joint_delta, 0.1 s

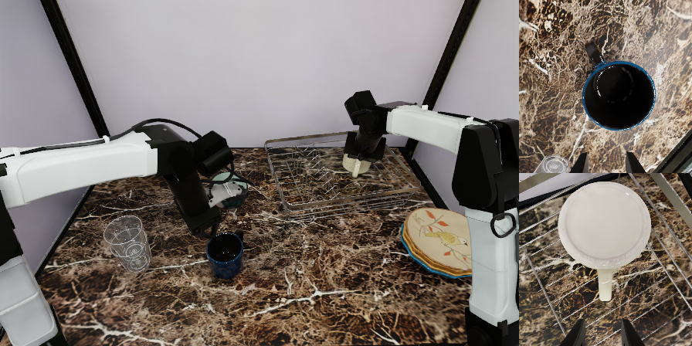R joints 19 122 105 -45 21 33, 514 -295 139, 53 -20 -83, -35 -94 0, 30. L joints -48 99 85 -66 2 10, 232 130 151, 8 -15 -99, -86 -52 0, 31. Camera -179 20 667, 76 -1 -65, -1 -100 0

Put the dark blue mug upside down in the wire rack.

R500500500500500500501 L513611584454486519501
